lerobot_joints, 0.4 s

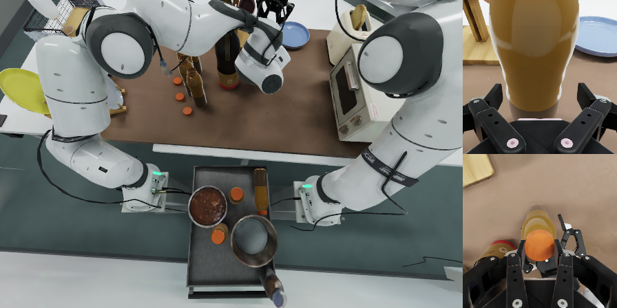R joints 31 21 -7 -82 3 102 46, 595 -115 223, 0 0 -100, -35 -94 0, 42. L joints -29 39 -33 -98 106 123 -121, 594 -117 90, 89 0 -45, 0 -100 0, 87. Camera -119 -9 702, 32 2 -95, 7 -100 0
{"right_j1.pos": 30.8, "right_j2.pos": 20.6, "right_j3.pos": -7.4, "right_j4.pos": -82.4, "right_j5.pos": 2.6, "right_j6.pos": 101.8, "right_j7.pos": 45.9, "right_grip.pos": 48, "left_j1.pos": -29.0, "left_j2.pos": 38.6, "left_j3.pos": -33.3, "left_j4.pos": -97.6, "left_j5.pos": 106.1, "left_j6.pos": 122.9, "left_j7.pos": -121.0, "left_grip.pos": 100}

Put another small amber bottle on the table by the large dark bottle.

{"right_j1.pos": 31.3, "right_j2.pos": 20.3, "right_j3.pos": -7.5, "right_j4.pos": -83.8, "right_j5.pos": 1.7, "right_j6.pos": 103.1, "right_j7.pos": 46.5, "right_grip.pos": 2, "left_j1.pos": -29.0, "left_j2.pos": 38.4, "left_j3.pos": -33.2, "left_j4.pos": -97.9, "left_j5.pos": 106.1, "left_j6.pos": 122.9, "left_j7.pos": -121.2, "left_grip.pos": 99}
